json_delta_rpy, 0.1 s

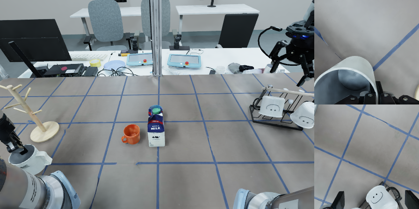R 428 -430 346, 1 0 -100, 90 43 1, 88. L 307 511 122, 0 0 -100, 71 71 0, 4. Camera -19 -14 640, 74 2 -67, 0 -100 -2

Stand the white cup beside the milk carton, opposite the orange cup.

{"right": {"position": {"x": -0.2, "y": 0.6, "z": 0.1}}, "left": {"grip": 0.00}}
